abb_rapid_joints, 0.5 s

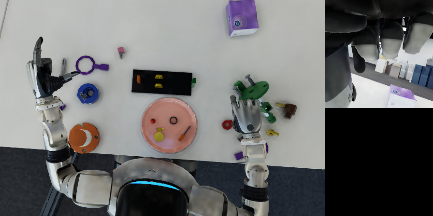R joints 26 -49 -16 -28 -51 -9 3, 264 -211 149, 49 8 -87, -82 -30 -49, 26, tips -12 -78 124, -13 -116 124, -1 -82 78, 13 -84 73, 29 -88 66. L joints 10 37 28 -25 -1 15 1, 305 279 270, 79 -61 4, 48 66 57, 86, tips 8 31 132, 5 148 130, 20 80 82, 32 82 74, 44 86 63. Camera 132 -11 899, 12 2 -99, 13 -99 0
T_ROB_R: MoveAbsJ [26.5,-49.3,-15.6,-28.1,-51.3,-9.3,2.8], vmax, fine, tool0;
T_ROB_R: g_MoveTo 26.2;
T_ROB_R: Set_thumb [-12.1,-77.9,124.4];
T_ROB_R: Set_index [-12.8,-116.4,123.7];
T_ROB_R: Set_middle [-1.3,-82.3,77.8];
T_ROB_R: Set_ring [13.1,-84.4,73.4];
T_ROB_R: Set_little [28.5,-88.4,66.3];
T_ROB_L: MoveAbsJ [10.2,37.3,27.7,-24.8,-1.1,14.6,0.8], vmax, fine, tool0;
T_ROB_L: g_MoveTo 86.0;
T_ROB_L: Set_thumb [7.5,31.1,132.0];
T_ROB_L: Set_index [5.3,147.6,130.1];
T_ROB_L: Set_middle [19.5,80.1,82.5];
T_ROB_L: Set_ring [32.1,82.4,74.2];
T_ROB_L: Set_little [44.3,85.8,63.2];

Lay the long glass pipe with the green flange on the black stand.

T_ROB_R: MoveAbsJ [24.3,-54.6,-15.6,-12.1,-72.3,-14.3,-20.4], vmax, fine, tool0;
T_ROB_R: g_MoveTo 19.7;
T_ROB_R: Set_thumb [-11.1,-80.3,123.6];
T_ROB_R: Set_index [-12.3,-114.0,123.1];
